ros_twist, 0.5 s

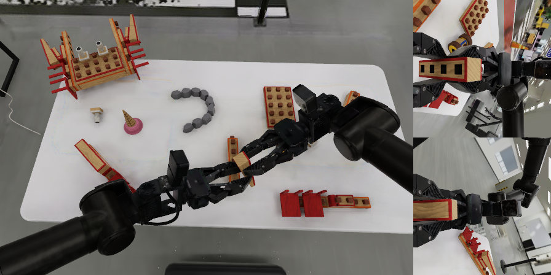R 384 -4 163, -50 84 -21, 84 41 -35, 31. L 371 -7 128, 34 -91 -24, -85 -41 35, 32. Camera 213 86 740, 39 1 -92, 2 -100 0

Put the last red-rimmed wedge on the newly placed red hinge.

right_twist: {linear: {x: 0.000, y: 0.000, z: -0.001}, angular: {x: 0.00, y: 0.00, z: 0.00}}
right_gripper: {position: 0.000}
left_twist: {linear: {x: 0.000, y: 0.001, z: 0.001}, angular: {x: -0.01, y: 0.00, z: 0.00}}
left_gripper: {position: 0.051}
